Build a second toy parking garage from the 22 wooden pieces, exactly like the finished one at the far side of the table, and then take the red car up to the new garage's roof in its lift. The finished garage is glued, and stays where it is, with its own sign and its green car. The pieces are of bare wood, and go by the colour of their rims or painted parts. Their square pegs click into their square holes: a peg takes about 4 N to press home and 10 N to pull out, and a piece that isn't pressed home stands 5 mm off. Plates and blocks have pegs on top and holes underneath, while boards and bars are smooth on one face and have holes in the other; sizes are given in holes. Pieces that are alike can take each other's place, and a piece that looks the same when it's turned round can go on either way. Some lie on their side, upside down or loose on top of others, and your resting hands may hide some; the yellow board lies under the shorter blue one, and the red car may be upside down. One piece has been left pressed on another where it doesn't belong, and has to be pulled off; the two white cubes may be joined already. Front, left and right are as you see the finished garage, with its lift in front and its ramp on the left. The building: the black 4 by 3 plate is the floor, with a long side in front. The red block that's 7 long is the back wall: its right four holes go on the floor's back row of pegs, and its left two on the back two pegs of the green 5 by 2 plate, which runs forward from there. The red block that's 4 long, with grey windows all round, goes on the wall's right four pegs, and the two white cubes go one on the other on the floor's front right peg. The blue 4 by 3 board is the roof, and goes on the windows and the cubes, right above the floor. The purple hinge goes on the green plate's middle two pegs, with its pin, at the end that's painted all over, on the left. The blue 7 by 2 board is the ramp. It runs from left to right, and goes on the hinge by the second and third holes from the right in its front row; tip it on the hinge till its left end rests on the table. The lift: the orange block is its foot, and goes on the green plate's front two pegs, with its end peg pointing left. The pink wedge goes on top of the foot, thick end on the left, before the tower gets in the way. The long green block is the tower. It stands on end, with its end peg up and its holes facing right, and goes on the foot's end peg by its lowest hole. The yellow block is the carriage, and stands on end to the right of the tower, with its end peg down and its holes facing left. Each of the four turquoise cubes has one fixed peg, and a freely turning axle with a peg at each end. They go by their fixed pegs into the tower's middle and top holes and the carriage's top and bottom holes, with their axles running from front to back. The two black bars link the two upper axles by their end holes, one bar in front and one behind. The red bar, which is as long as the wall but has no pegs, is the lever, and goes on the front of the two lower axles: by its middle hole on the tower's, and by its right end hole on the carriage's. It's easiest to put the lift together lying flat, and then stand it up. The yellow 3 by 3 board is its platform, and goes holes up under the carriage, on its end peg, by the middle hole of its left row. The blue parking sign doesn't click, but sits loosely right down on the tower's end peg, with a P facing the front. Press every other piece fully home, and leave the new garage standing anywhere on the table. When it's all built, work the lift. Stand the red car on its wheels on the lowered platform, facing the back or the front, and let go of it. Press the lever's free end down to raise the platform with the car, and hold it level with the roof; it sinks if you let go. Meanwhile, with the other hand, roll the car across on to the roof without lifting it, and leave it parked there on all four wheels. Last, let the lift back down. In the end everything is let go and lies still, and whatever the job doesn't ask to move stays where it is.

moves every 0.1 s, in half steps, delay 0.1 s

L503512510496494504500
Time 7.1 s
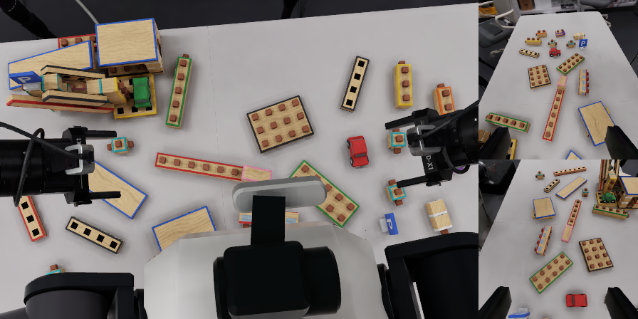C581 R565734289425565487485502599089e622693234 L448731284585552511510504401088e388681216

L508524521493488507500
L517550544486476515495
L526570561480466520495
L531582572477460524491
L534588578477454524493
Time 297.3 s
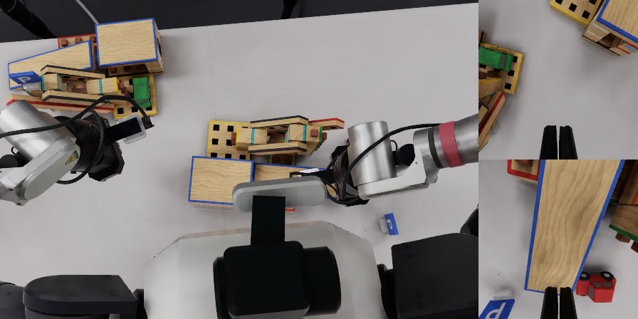C581 R554785285500600500486500599000e603681288 L439766296524597511540501408000e389680241

R498530502
R500532500500498500500e500532482
R502532500e502534480
R502532498
R498532500
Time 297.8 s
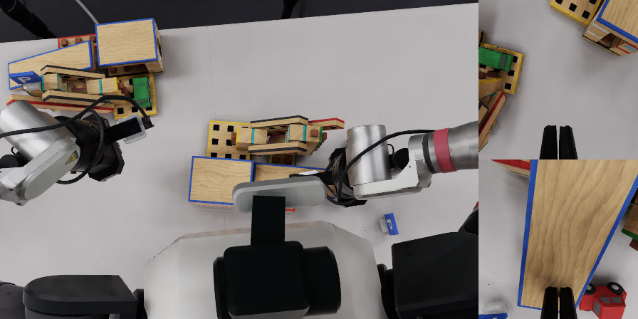C581 R555793285500600500485500599000e602687285 L439766296524597511540501408000e389680241

R498524500
R498516500
R498508500
R498504498
hold
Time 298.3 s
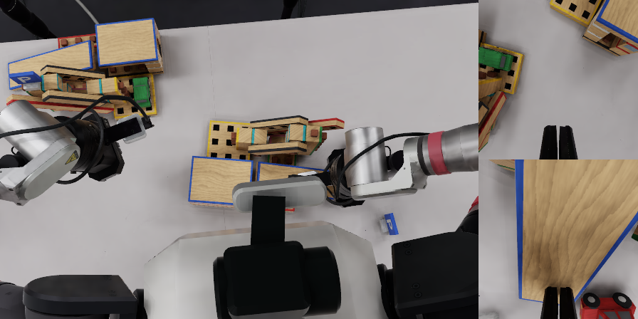C581 R555798285500600500485500599000e601690284 L439766296524597511540501408000e389680241

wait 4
R498502500
R500504500
R500504500
hold
R500502500
R500504500
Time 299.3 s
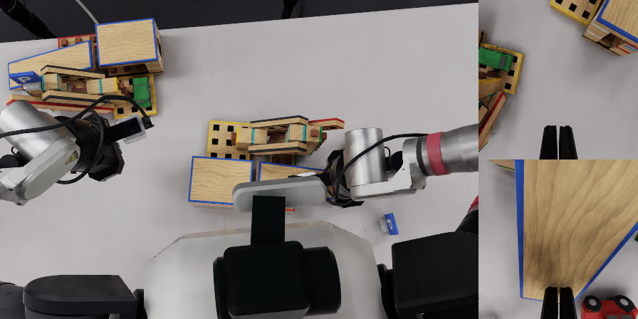C581 R555798285500600500485500599000e600691284 L439766296524597511540501408000e389680241

hold
R500502500
R500502500
R500504500e503508492
Re503508490
R500500500
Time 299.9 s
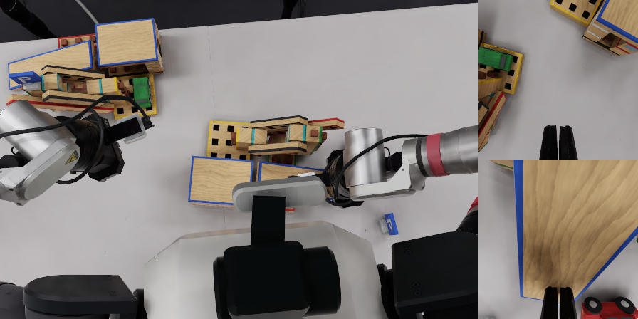C581 R555799285500600500484500599000e600691284 L439766296524597511540501408000e389680241

hold
R500498500
R500496500
hold
hold
hold
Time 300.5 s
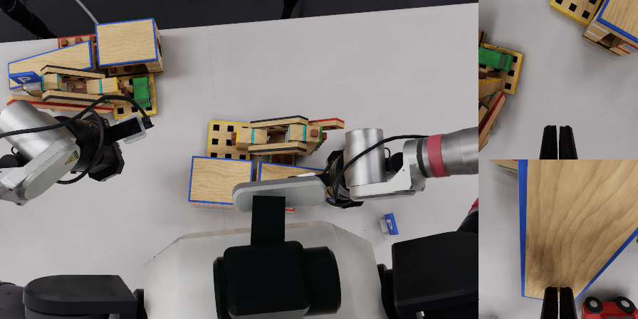C581 R555799285500600500484500599000e601691283 L439766296524597511540501408000e389680241

R502492502
R502484502
R502466500
R504454496
R517452488500500500514
R528454479500498500512
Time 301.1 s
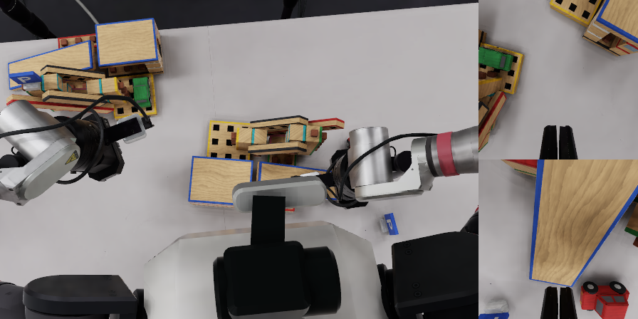C581 R556791284500600500485500599002e605687283 L439766296524597511540501408000e389680241

R540466468500498500525
R546478461500498500517
R551488455498498500526
R549494457500498500518e538484460
R549500457500498500526e535488457
